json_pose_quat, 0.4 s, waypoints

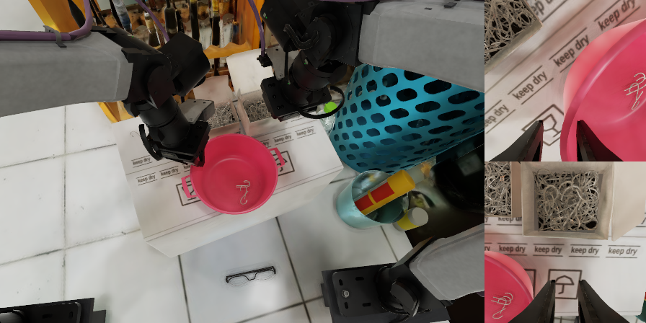R 322 -152 122, 25 6 -97, 26 -97 1, 16. L 262 21 59, -11 -25 -96, -38 -88 28, 24. Camera 25 -19 539, 42 -10 -90, -11 -99 6
{"right": {"position": [0.322, -0.152, 0.122], "rotation": [0.013, -0.983, -0.130, -0.130], "gripper": 0.016}, "left": {"position": [0.262, 0.021, 0.059], "rotation": [0.136, 0.970, -0.201, -0.030], "gripper": 0.024}}

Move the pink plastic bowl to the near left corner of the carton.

{"right": {"position": [0.317, -0.150, 0.132], "rotation": [0.019, -0.982, -0.127, -0.138]}, "left": {"position": [0.260, 0.027, 0.048], "rotation": [0.123, 0.972, -0.195, -0.035], "gripper": 0.014}}
